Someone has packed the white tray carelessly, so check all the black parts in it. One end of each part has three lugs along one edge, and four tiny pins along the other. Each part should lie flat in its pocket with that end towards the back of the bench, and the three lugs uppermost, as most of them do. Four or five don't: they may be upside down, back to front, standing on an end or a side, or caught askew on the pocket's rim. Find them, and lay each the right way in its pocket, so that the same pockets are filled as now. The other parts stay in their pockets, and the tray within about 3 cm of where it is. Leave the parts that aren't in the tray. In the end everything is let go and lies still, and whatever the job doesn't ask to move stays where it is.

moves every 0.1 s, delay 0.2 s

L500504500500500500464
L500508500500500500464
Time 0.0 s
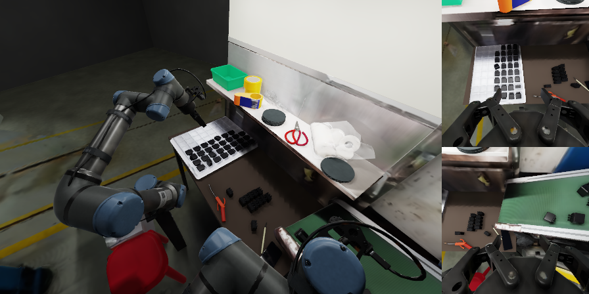C545 R575643283541588525555498416087 L477640435540588526553501415087

L501527501501499498466
L502542501502499497484
L503561502502498496500
L504567502503498496500
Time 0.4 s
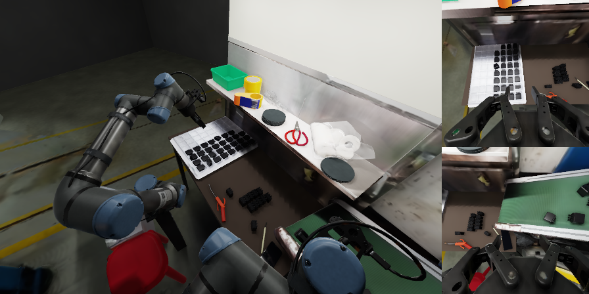C545 R575643283541588525555498416087 L477645435541587527553501415052

L504574503503498495500
L504574502503498495500
L503574503502498495500
L503573502502498495500
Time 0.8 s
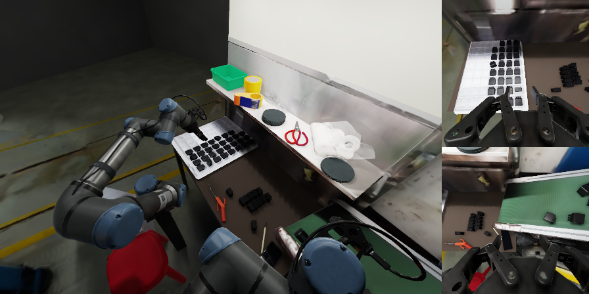C545 R575643283541588525555498416087 L478670436545584531555501416052

L503573503502499495500
L504574502502499496500
L504571502502498496500
L503568501502498496500
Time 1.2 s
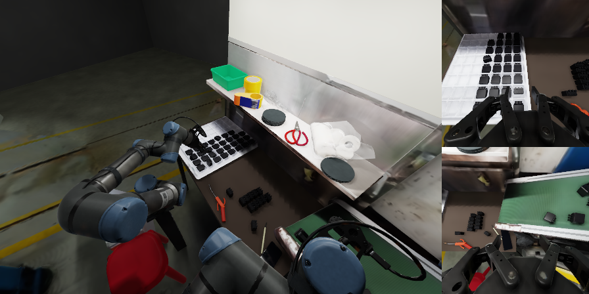C545 R575643283541588525555498416087 L480697437549580534556501417052

L502550501501499497500
L501534501501500498500
L501514501
L500507499
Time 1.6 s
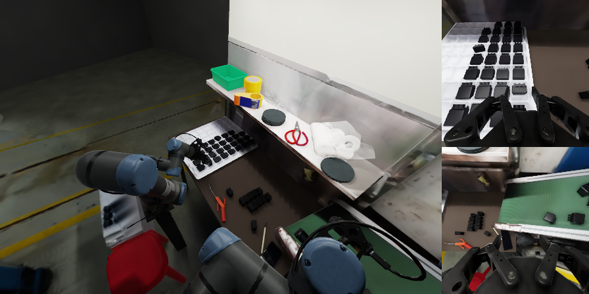C545 R575643283541588525555498416087 L481718437552577537558500418052

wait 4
L500501501
L500501502
L502506503
L503510503
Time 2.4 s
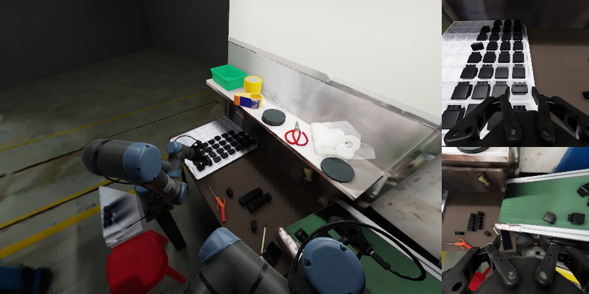C545 R575643283541588525555498416087 L481721437552577537558500418052

L505515503
L504516503
L504513502
L502509501
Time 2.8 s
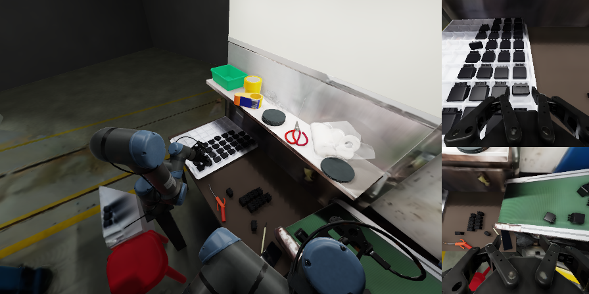C545 R575643283541588525555498416087 L482725439553576538558500418052

L501504500
hold
L500500500499499500460
L500500500499499500460
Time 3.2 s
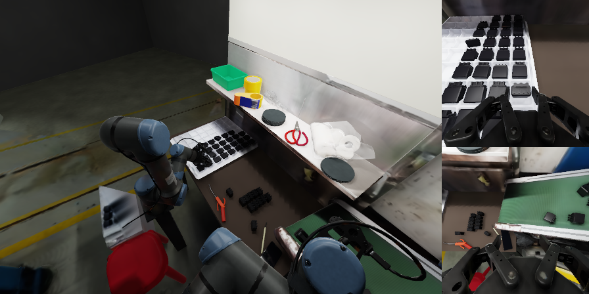C545 R575643283541588525555498416087 L483728439553576537558500418052

L500500500500500500460
L500499500501500500460
L500500500500500500460
L500500500499500500460
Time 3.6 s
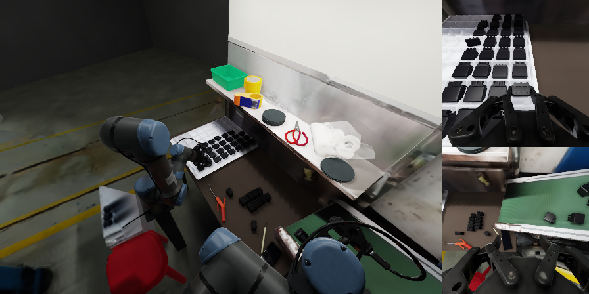C545 R575643283541588525555498416087 L483728439552577537558500419044

hold
hold
hold
hold
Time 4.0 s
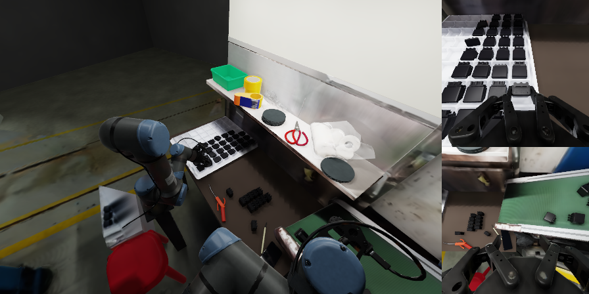C545 R575643283541588525555498416087 L483728439552577537558500418044

hold
R498501504500498500460 L500496500
R496502508501495499460 L500492500
R485508526502484497460 L500484500
R476513540503475495469 L500481500
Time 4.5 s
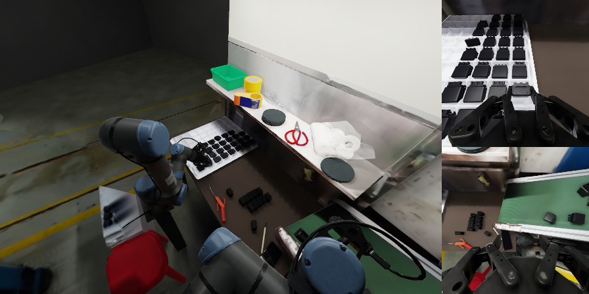C545 R575643284540588525556498417078 L483727439552577537558499418044

R465518558504465491483 L501483499497499499490
R461519564506461489494 L502488498493497499490
R457521570507459485500 L506485494482494499490
R457521570508460484500 L508479491474492499490
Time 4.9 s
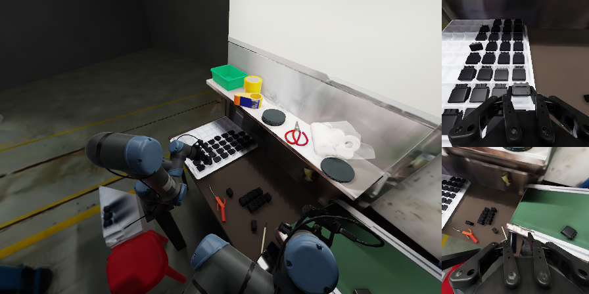C545 R566648299536584542579496439039 L483721439552577535559497419044

R457521570509462481500 L511472487468489501490
R458521569510462480500 L511472486466488502490
R458522569511464477500 L512470486465486505490
R458522570512465475500 L511471486465486506490
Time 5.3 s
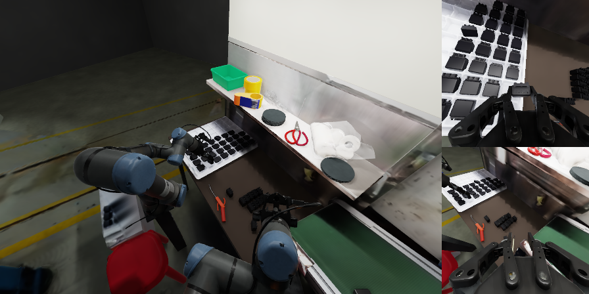C545 R550655324525571566597481483039 L486714435550585514567472431044

R457522570513468473500 L511471485465486509490
R458522569514470472500 L510472486466486511490
R457522569516472470500 L511471486467486514490
R458522568517473469500 L511471486468486515490
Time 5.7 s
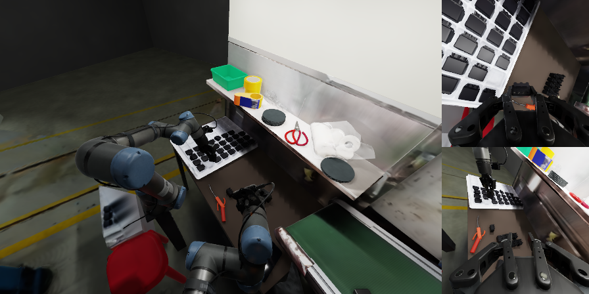C545 R535662349513552584585451518039 L489703430543589483580454461044

R457522568518476468500 L511470486468487518490
R458522568519478468500 L510471486469487519490
R457521569521481467500 L511471486471489522490
R458521569522483466500 L510471486472489523490
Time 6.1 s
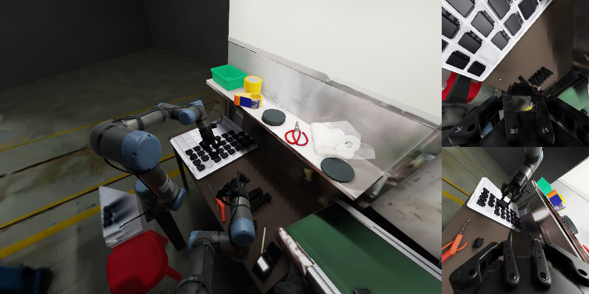C545 R519670374499530596551418526039 L493692425531583454592462494044

R462520560520487470500 L510474489476492522490
R468517552518490474500 L508478490480493519490
R481510531511494485500 L505487494488497512490
R489506517506497492500 L502493496493498507490
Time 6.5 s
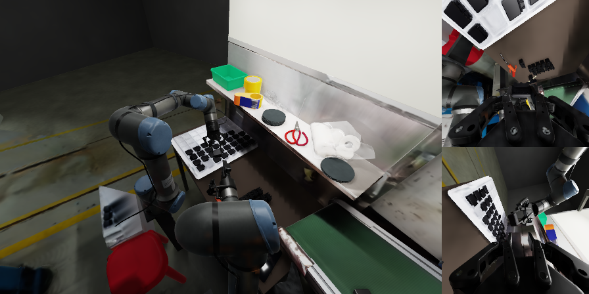C545 R505677397486506599511401508039 L497682420517570431598490515044

R497502504 L501498499498500502490
R499501502
hold
hold
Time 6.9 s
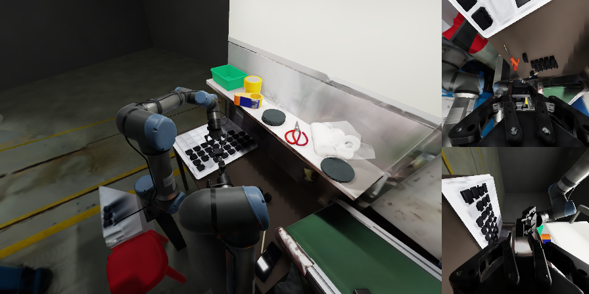C545 R501679403483500599501400500039 L498680419513565425598500517044

hold
R500499502
R499497503
R498496510
R497496515
R496498523
R495500525
